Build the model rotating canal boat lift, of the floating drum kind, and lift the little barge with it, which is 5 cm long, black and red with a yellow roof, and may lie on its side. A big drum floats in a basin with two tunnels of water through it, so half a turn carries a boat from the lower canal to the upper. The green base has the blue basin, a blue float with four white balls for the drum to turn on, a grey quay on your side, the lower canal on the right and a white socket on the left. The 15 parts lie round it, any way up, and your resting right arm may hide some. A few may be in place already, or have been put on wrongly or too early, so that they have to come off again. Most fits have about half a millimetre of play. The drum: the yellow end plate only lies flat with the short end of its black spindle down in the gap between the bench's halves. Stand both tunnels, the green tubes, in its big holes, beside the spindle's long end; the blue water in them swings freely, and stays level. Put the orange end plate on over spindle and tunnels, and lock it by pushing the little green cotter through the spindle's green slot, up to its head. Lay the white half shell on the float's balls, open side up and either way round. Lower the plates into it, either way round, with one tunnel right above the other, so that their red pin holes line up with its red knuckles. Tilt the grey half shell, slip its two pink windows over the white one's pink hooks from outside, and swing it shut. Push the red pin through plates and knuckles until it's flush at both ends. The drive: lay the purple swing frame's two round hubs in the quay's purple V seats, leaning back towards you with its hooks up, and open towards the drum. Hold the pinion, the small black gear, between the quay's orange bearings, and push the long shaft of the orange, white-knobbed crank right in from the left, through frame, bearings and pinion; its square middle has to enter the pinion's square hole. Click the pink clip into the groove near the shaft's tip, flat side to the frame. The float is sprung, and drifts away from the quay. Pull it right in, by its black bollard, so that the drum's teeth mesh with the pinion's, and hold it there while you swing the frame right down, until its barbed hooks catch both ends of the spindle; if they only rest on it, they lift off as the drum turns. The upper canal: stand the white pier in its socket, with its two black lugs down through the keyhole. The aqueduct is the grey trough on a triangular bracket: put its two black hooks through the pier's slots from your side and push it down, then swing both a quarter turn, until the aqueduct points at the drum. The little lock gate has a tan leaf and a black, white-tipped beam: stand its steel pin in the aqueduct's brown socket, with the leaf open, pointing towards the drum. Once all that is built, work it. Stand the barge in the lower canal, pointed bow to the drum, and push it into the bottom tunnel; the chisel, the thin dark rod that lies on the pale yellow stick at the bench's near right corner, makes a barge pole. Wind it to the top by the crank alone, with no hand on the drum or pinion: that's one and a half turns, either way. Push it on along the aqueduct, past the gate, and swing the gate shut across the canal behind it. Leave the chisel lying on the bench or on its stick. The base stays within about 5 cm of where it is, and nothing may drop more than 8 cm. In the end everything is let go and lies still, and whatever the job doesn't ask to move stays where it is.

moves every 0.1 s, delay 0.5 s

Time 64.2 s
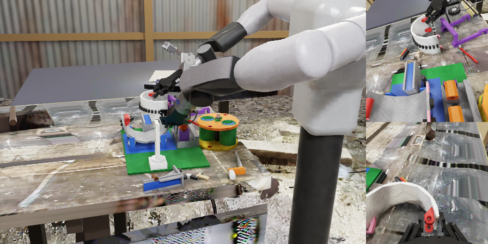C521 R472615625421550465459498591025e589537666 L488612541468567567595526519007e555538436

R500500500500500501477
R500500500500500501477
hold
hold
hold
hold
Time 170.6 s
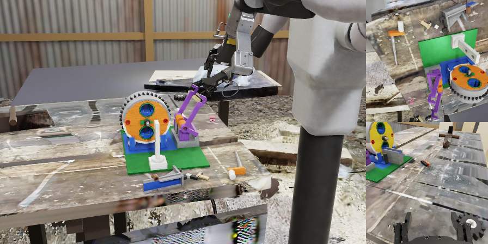C521 R513616641419530450446493584069e605528667 L525569513481586548402482493054e585513421

R489503514501512491500 L511543482500500493500
R489501505501509493500 L508535490500500494500
R491500500501506495500 L505528494500501496500
R493500500501504496500 L504527494500501496500
R495500500500503498500 L504526496500501496500
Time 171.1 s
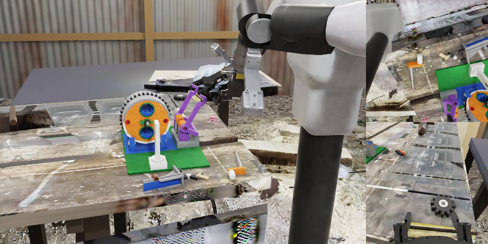C521 R512619655414539467462496593069e607525666 L532587494493587548400493498063e597525415

R495499500500502499500 L503527498500501497500
R497500499 L503523499500501497500
R498499499 L503520499500501497500
L502515500
L502512500499500498500
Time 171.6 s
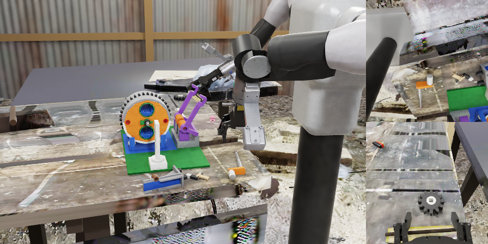C521 R508621658415549479475497597069e609523666 L535603489500587549400501499063e597528415

L502508500
L501506500e498506500
L501504500e500506499
hold
hold
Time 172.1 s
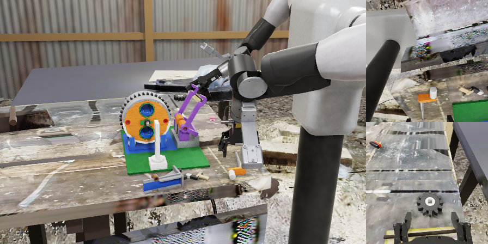C521 R508621658416550480476497597069e609523666 L535613489504587549400504500063e593527415

hold
hold
R495502498 L500505502
R490505497 L500510505
R487507497 L501513507
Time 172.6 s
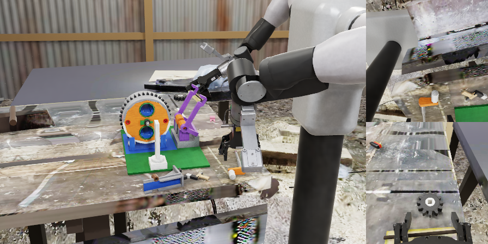C521 R507621658416550480476497597069e609523666 L536615489505588548400505500063e591529415

R488507498 L502514507
R493504499 L502509504
R494503499 L502507504
R492504500 L501508505
R491505499 L502510506
R492504499 L502509505
R493504499 L501508504
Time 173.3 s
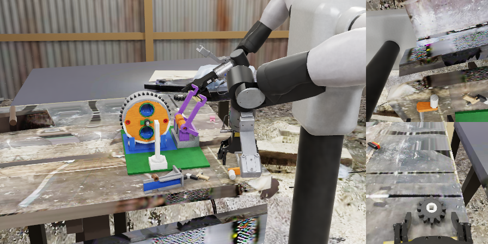C521 R503623656416550480476498597069e606526667 L535619491504588548400505500063e589529416

R493504500 L501507504
R495503500 L501506504
R497501501 L502506504
L501505503
L502505503
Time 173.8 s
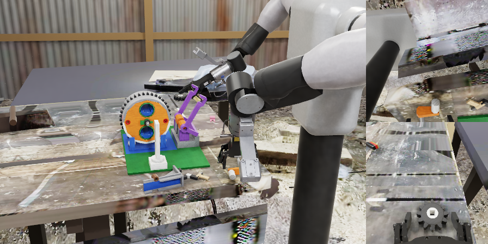C521 R500625655416550480476498597069e604528667 L536623493504588548400505500063e586529417

L501505503
L501505503
L501505503
L501505503
L502504503
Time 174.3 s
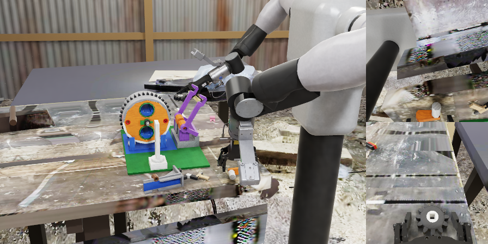C521 R498626655415550480476498597069e602530667 L536626495504588548400505500063e584529418

L501504503
L501505503
L501505503
L502505503
L501503503
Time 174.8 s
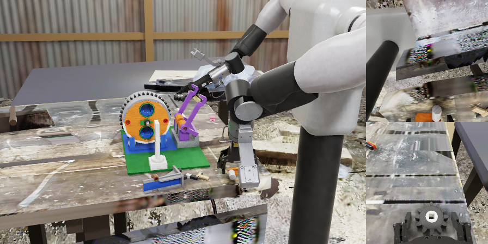C521 R498626655415550480476497597069e602530667 L536628496504588548400505500063e582530418

L501501502501500499460
L501500501501500499460
L501500500500501500460
L501501500500501500460
L501500500500500500460
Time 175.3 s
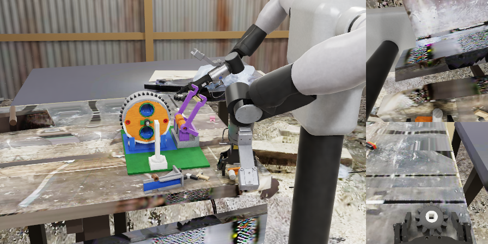C521 R498626655416550480476497597069e602530667 L536630497504588548400505500063e581530419

L501500500500500500460
R500500500500501500460
R500500500500501500460
R500500499500500500460
R501500500500500500460
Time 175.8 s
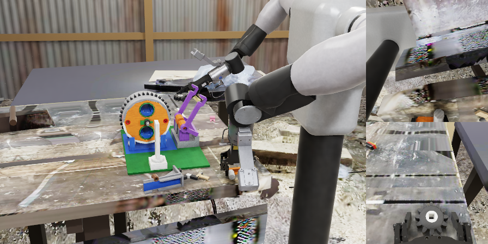C521 R498626655416550480476497597069e602530667 L536630497505587548400506500046e580530419

R501500500500500500460
R500500500500500500460
hold
hold
hold
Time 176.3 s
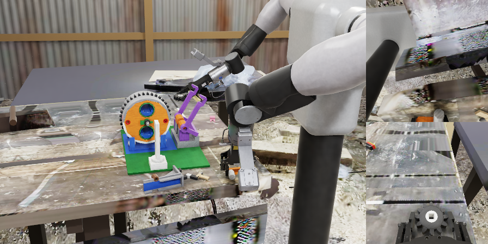C521 R498626656415550481476497597056e603529667 L536630497505587548400506500046e581530419

hold
R501489500 L500489500
R501478500 L500478500
R500477499506495497490 L481469494502496498490
R500483497511489494490 L464465487503492497490
R500485494513487494490 L446474481502491498490
R501486492513487494490 L442483481502492498490
R502487487512487494490 L451492491502493498490
R502487486513487494490 L463496502502494498490
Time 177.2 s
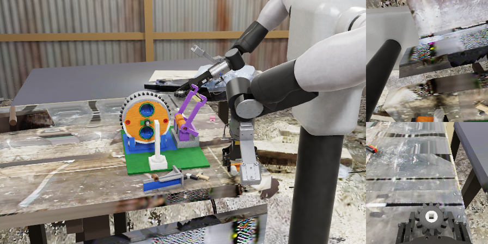C521 R498622655417552480475496597056e605527667 L537625497507587549400508499046e581529418

R504488482513487494490 L473498507502496497490
R504488479513487494490 L474498506501496498490
R505490476513487493490 L483499510
R506490475512487493490 L492499514
R506491472512487493490 L497499513
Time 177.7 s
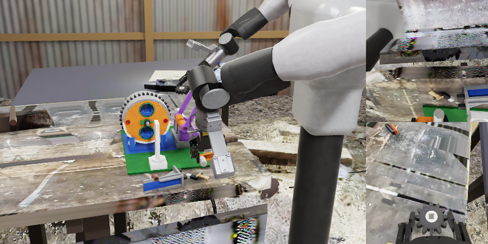C521 R500617651430567476452480585056e610523666 L514616491504584553402514486046e574526422

R506493470513486493490 L498499511
R507493467513486493490 L498499509
R507494467512486493490 L499499507
R507495465512486494490 L499499504
R507496465512486494490 L499499503
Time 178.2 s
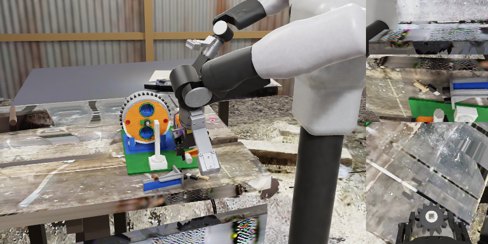C521 R503612641445581479431470566056e610522665 L506615495504584554403516481046e567526426

R508497463512486493490 L499499503
R508497463511486493490 L499499502
R508498461511486493490 L499499502
R507499462511486493490 L499499502
R506499460511485493490 L499499502
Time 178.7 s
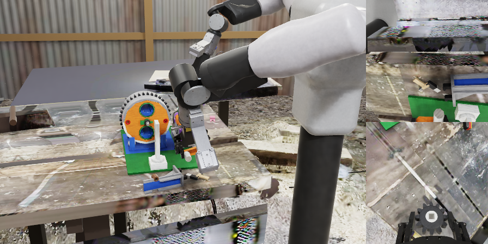C521 R507609627461591490414468540056e602528667 L506615497504584554403516482046e565526427

R506499462511485493490 L499499502
R503496467514485494490
R503494469517484494490e436447470
R503495472520482493490e433442460
R501495476521482493490e436442451
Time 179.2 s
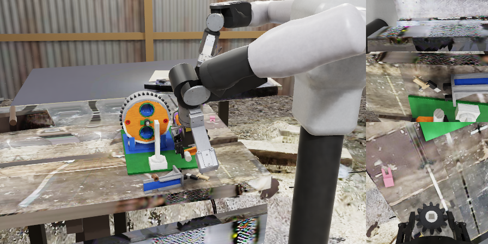C521 R511609614474597503404474514056e586542666 L506615497504584554403516482046e565526427

R498496481518484495490
R500501481515485495490
R503505482514485493490
R502506484514486493490
R501507488514486493490
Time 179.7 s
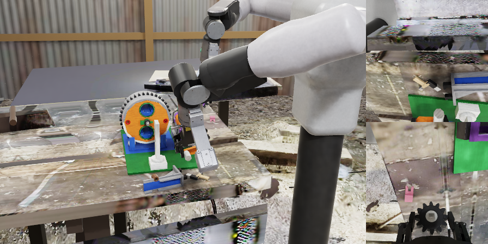C521 R517611596488598519402491485056e559531653 L506615498504584555403516482046e565526427

R501508490514486493490
R500509494514486493490
R500510496514486493490e489488445
R499512499509492497490e493494462
R497513500504497500490
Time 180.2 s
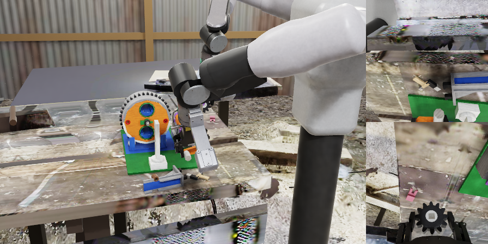C521 R518612587492591540409509461056e540515628 L506615498504584555403516482046e565526428

R499512501
R501512500
R500508500e501494488
R500506501e502491487
R496501502
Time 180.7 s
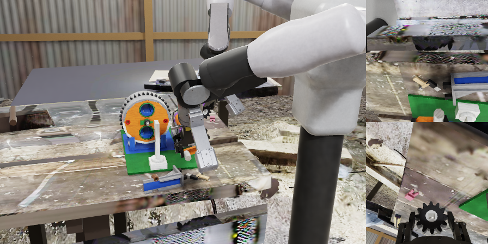C521 R518617584491583556419527448056e534510606 L506615498504584555403516482046e565526428

R498501501
R499500500
hold
hold
R500503501
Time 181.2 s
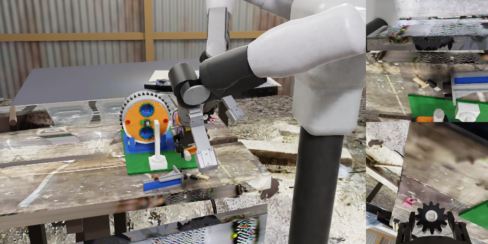C521 R519621584492582556419528448056e533510602 L506615498504584555403516482046e565526428

R500506501499500500490
R500507501
R500504501
R499502501
hold
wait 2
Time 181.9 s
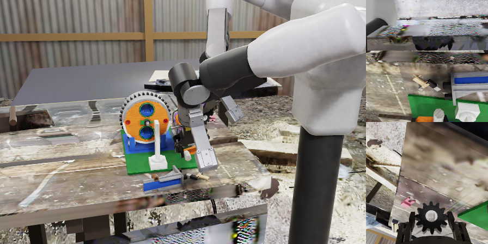C521 R518622584492583556419527448056e533510602 L506615498504584555403516482046e565526428

R500501501499500500514
R500501501499500500506
hold
hold
hold
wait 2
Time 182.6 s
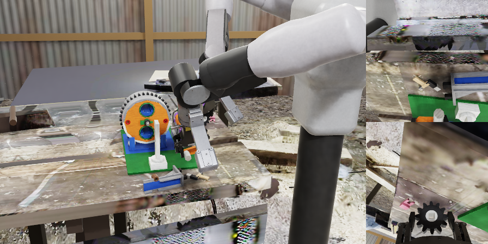C521 R518623585492583555419527448059e533511602 L506615498504584555403516482046e565526428

R502483488500500500504
R504466477
R500473481498492498496
R498488492496484496500e510479502
R500496500495482494493e510481508
R499494502496482494500
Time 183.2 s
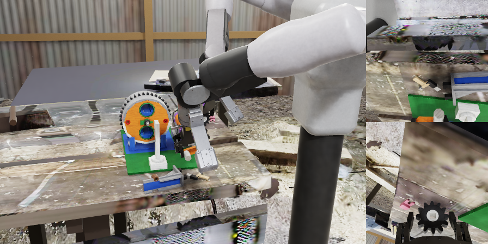C521 R519622584493583555419527448062e533510603 L506615498504584555403516482046e565526428

R498494504496483494493
R499495503495483494494
R499496504495483494491
R499496505495483494494
R499495505495483494491
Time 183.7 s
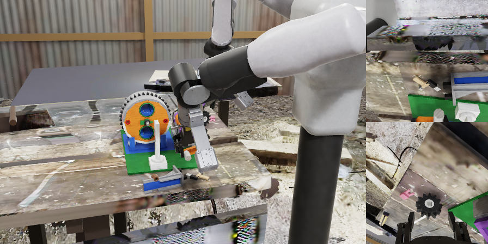C521 R519615578488587548435529430058e537502603 L506615498504584555403516482046e565526428

R499495505496484494494
R498496505496484494491e509505530
R498496506495483494494e509510535
R501498505494483493492
R500498504495483493494
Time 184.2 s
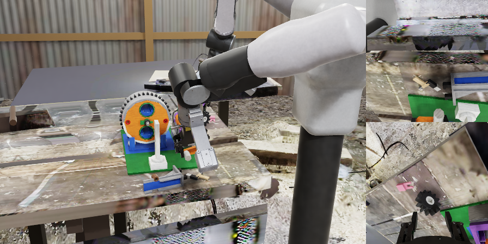C521 R519613579484592537462528412047e542497612 L506615498504584555403516482046e565526428

R499497505495484494491
R498497505495484494494e509520532
R498498505495484494500e508526533
R499501502494484493500
R499501502494484493500
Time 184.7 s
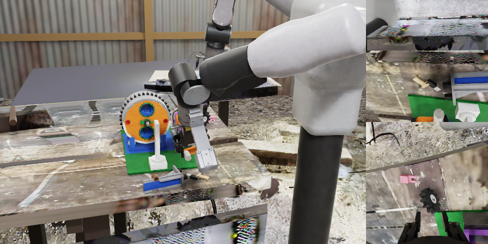C521 R518612582486596522499522403034e547500627 L506615498504584555403516482046e565526428

R498500502495484494500e506522519
R499501502495483494500e504526518
R500503500494483493500
R500502500497491496500
hold
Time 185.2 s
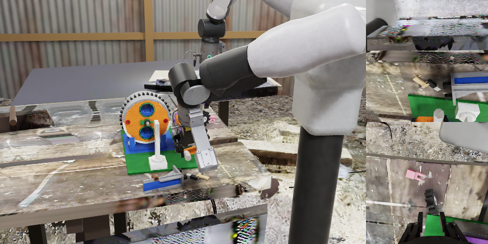C521 R518611584493599510533512406028e552507639 L506615498504584555403516482046e565526428

hold
hold
hold
R499507499500497500500
R499512498500494500500
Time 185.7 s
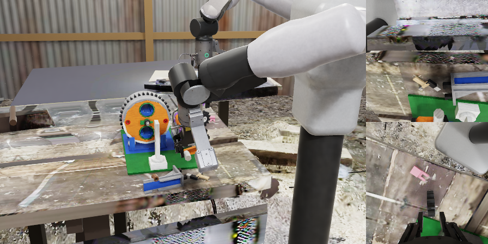C521 R518611584500600503555502417028e553515645 L506615498504584555403516482046e565526428

R501512498500494499500
R501510499500497499500
R500509500
R500508500
R500507500
R500507500e498497497
R500505500e498496497
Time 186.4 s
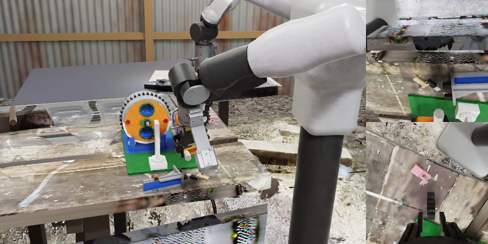C521 R517615584499600503561503421028e552518645 L506615498504584555403516482046e565526428

R499503501500500500486
R498502500500500500486
R499502501500500500477
R500501500500500500484
R500501500500500500485
